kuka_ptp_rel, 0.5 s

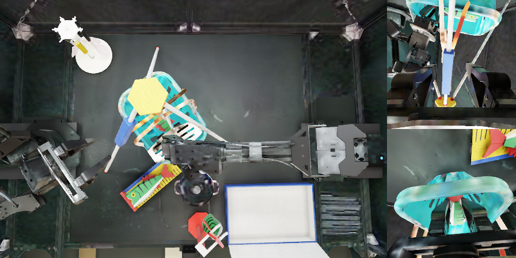R joints 1 30 -18 -18 72 -118, 52 55 126, 27 12 -96, -55 84 -5, 19. L joints -55 -39 54 72 85 -109, 1 213 285, 55 -77 -32, 79 61 -10, 44. Camera -1 3 888, 9 -1 -100, 0 -100 1

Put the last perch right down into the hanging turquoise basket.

R: PTP_REL {A1 -0.32, A2 0.88, A3 2.29, A4 0.56, A5 -3.34, A6 -0.40}
R: GRIP(5.5)
L: GRIP(44.3)
